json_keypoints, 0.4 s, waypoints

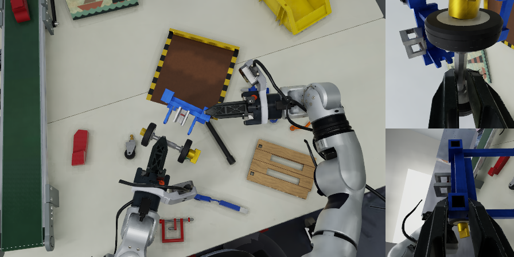R 348 -93 203, 26 96 -6, 32 -14 -94, 18. L 331 11 171, 85 -53 -5, 4 16 -99, 10. Camera 78 37 947, 32 -11 -94, -33 -94 0
{"right": {"points": [317.0, -208.2, 209.5, 342.2, -89.9, 220.7, 354.5, -95.2, 185.0]}, "left": {"points": [228.7, 74.1, 177.3, 331.1, 13.2, 156.6, 330.0, 8.6, 186.0]}}

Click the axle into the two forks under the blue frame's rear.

{"right": {"points": [316.9, -208.6, 209.7, 345.2, -91.6, 212.3, 351.5, -94.4, 193.5]}, "left": {"points": [236.1, 59.9, 182.7, 337.7, -2.9, 167.8, 336.8, -5.9, 187.5]}}
